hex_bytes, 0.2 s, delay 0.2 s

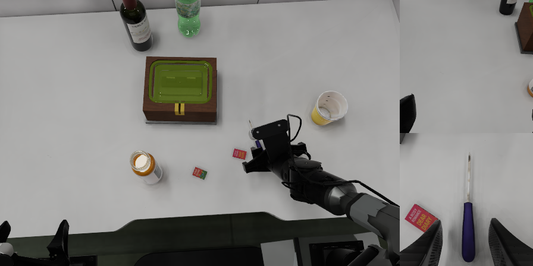R 152 817 181, -18 87 46, 94 3 33, 40. L -295 645 -3, -1 59 80, 100 -3 3, 99. Camera 862, 0 97 26, 100 0 0

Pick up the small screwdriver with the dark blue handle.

7F88128577F47DF7F8AA7800800800800800800000
